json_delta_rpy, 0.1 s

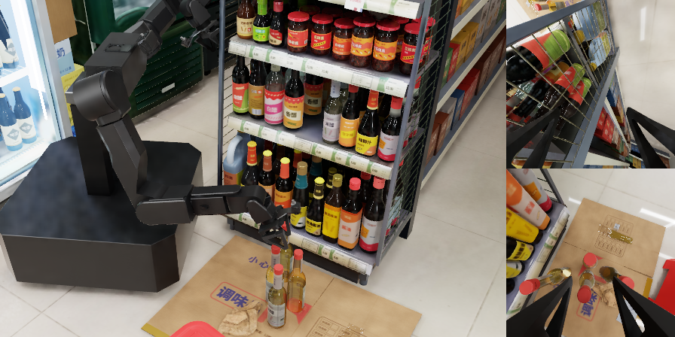R 545 -284 298, 56 -6 -83, -8 -100 1, 62. L 264 296 662, 55 -1 -83, -58 72 -39, 99. Camera 582 -1615 1467, -8 82 -56, 99 10 0

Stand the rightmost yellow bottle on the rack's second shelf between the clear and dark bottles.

{"right": {"position": {"x": 2.6, "y": 0.4, "z": -5.8}, "grip": 0.61}}
